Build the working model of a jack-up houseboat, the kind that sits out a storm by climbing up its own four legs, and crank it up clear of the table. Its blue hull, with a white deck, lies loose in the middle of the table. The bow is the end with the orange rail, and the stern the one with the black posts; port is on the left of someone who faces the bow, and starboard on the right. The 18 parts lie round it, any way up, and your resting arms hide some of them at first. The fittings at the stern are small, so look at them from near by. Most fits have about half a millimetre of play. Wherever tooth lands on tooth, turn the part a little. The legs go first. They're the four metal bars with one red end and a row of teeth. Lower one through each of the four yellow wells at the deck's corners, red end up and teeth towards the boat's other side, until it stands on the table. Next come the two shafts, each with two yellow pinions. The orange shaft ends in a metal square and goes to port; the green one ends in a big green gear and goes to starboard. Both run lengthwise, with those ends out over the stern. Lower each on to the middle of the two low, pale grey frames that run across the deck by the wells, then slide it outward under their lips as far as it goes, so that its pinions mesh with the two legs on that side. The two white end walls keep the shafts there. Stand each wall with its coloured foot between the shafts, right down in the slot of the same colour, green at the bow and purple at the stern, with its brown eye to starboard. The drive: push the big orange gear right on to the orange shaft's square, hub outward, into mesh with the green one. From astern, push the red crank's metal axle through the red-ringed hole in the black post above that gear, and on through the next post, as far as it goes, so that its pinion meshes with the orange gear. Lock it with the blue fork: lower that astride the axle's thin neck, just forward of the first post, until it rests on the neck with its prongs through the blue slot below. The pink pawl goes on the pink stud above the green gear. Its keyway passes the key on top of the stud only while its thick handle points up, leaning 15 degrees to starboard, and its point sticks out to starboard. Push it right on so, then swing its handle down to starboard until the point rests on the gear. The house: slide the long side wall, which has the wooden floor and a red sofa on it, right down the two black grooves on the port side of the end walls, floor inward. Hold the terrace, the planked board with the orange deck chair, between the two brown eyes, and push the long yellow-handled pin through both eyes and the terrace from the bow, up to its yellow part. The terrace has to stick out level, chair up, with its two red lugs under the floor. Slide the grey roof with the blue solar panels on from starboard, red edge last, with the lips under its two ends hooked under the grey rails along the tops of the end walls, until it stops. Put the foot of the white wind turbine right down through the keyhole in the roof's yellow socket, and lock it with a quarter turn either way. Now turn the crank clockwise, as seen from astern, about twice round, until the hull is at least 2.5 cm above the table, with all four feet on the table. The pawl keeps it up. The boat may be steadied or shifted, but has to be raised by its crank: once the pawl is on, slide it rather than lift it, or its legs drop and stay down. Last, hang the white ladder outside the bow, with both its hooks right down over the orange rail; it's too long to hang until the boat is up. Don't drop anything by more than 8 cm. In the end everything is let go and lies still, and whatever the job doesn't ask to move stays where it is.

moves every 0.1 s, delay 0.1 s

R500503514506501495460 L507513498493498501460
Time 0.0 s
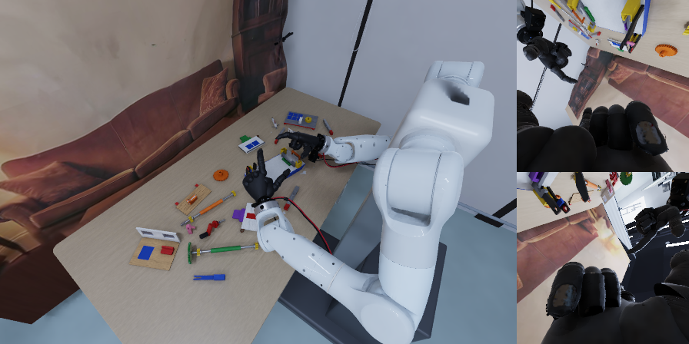C548 R523656417439497421574534442090e656645426 L505651391558508581425468557095e567639278

R499506527512501489460 L513527496486495502460
R500501522509501493465 L511518497491497501466
R499500521509501494481 L511517497491497501482
R499507527513501489494 L514526496486495502494
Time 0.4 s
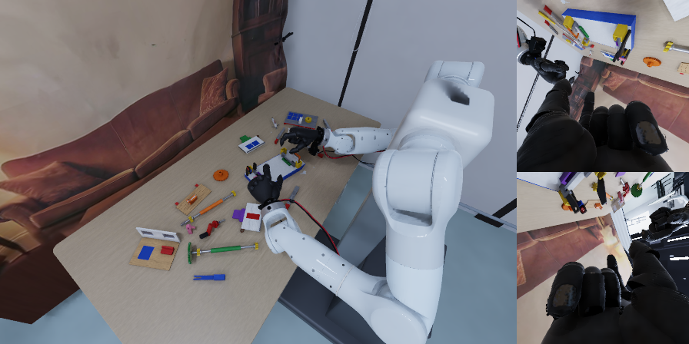C548 R523659425439516422578532446029e657643431 L509660390553524582422475558034e571638276

R499502523509501493500 L512518498491497501500
R499502521509501493500 L513518498491498501500
R500510527512501489500 L514527496486496502500
R499504522509501494500 L513518498491497500500
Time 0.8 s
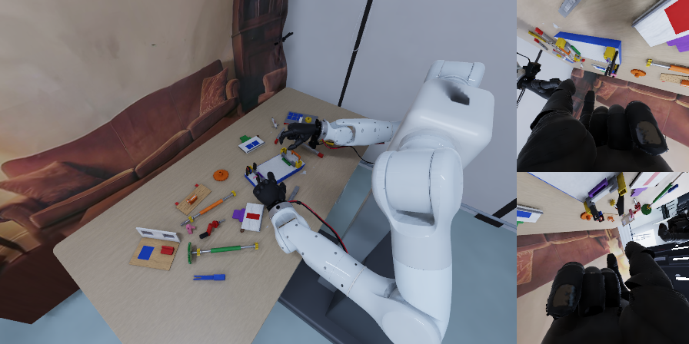C548 R523661434442534426581529449029e657641436 L513669388548537579420482557034e576636274

R498504522509501493500 L513517499491497500500
R499511527513501488500 L514526497486495502500
R499504521510500493500 L513517499491498501500
R499505521509500494500 L513517499491498501500
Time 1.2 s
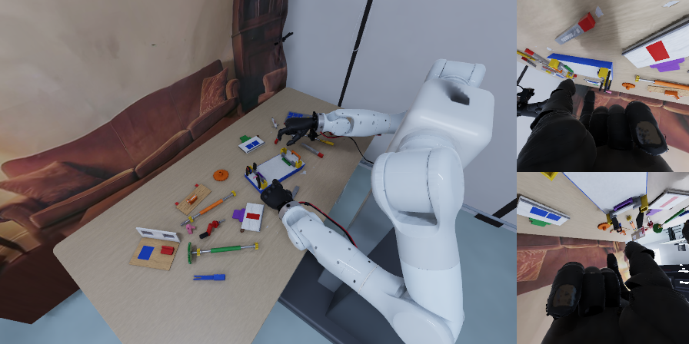C548 R522664445446553434584527453029e656638443 L518678387543551574417490555034e582635274

R499512528512501489500 L514527496486495502500
R499508521509501493500 L514518499491497500500
R499507520509501493500 L514517500491498500500
R500515527512501489500 L514526497486496502500
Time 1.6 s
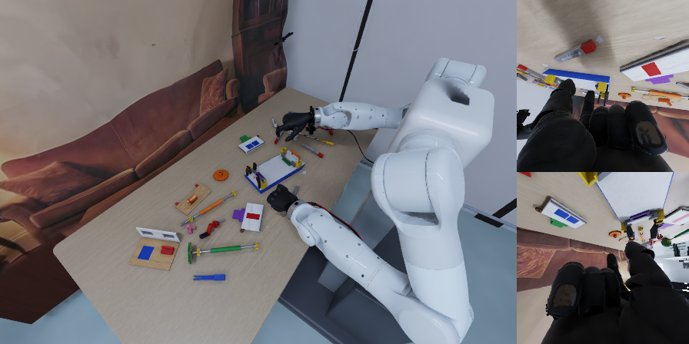C548 R522669453454568443587522456029e653636448 L522687385537565566414497551034e585634275

R498507521509501493500 L513517500492497500500
R498508520509501492500 L507504502
R500515526512501489500
R499509521509501493500
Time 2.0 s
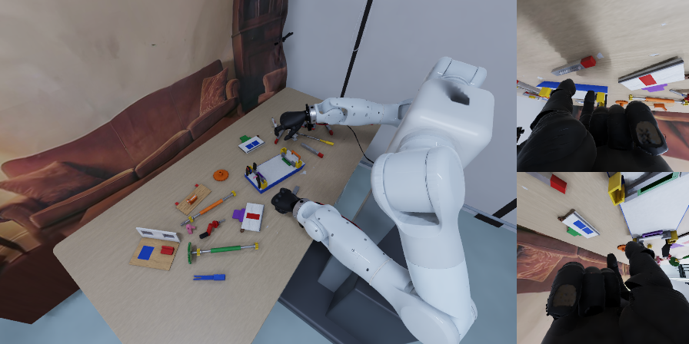C548 R522673464463582456589518457029e649634452 L525691386535570563413500549034e587635276

R499510521509501492500
R500516527512501489500
R499510520508501493500
R498511519508501492500
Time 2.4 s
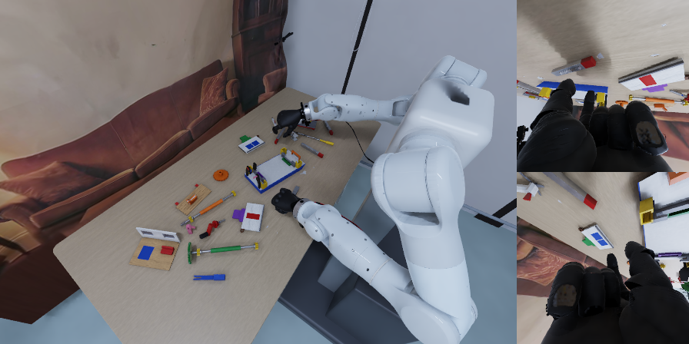C548 R521678473472590468590513458029e644633455 L525691386535570563413500549034e587635276

R498516526512501489500
R498511519508500493500
R499512517507500493500
R499515521510501491500
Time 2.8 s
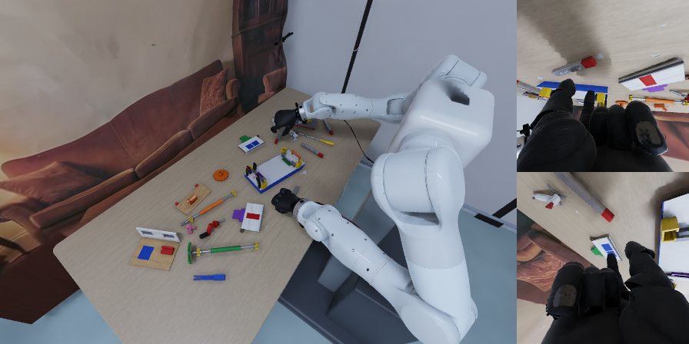C548 R521683482484597481591507459029e639632457 L525691386535570563413500549034e587635276

R498514519509501492500
R498507509504500496500
R499507508503500496500
R500508510505500496500
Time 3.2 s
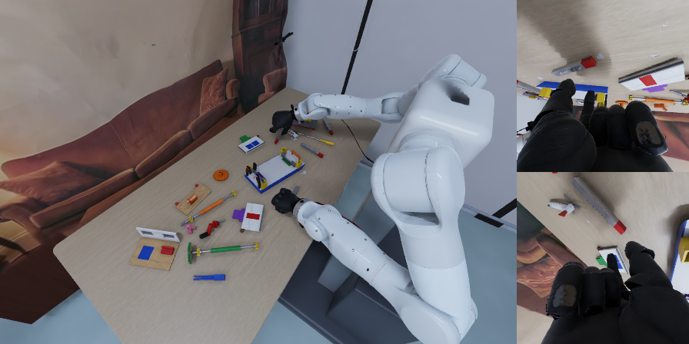C548 R521687488491599490591504458029e635632458 L525691386535570563413500549034e587635276

R499509509505500496500
R499507507503501497500
R499505505503501497500
R500505505503500497500
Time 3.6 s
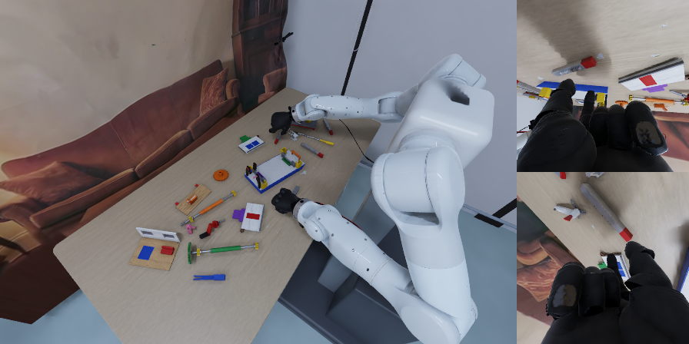C548 R521690492496600497591502458029e632632458 L525691386535570563413500549034e587635276

R499505505502500498500
R499505506502500498500
R499504504502500498500
R499502501
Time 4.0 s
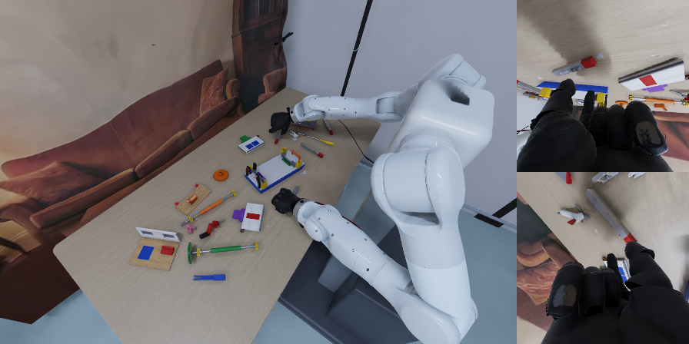C548 R521691494499600500591501458029e630632458 L525691386535570563413500549034e587635276

hold
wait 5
R499509499 L501509502
R499518499 L502518505
R499523498 L502521506
